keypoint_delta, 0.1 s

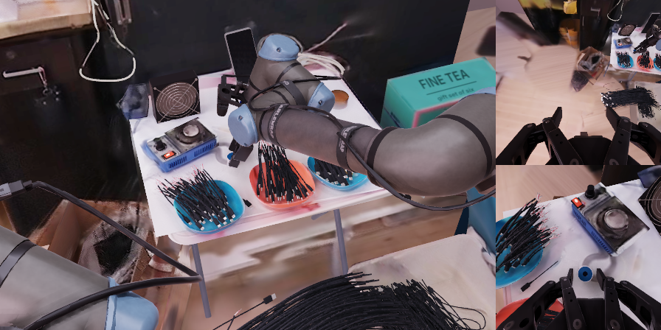R -33 969 1079, -34 94 0, -2 0 100, 51. L -270 580 376, -21 89 41, 88 -2 48, 87. Camera 998, 0 68 73, 100 0 0

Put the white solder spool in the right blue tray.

R500504500500500495500500504
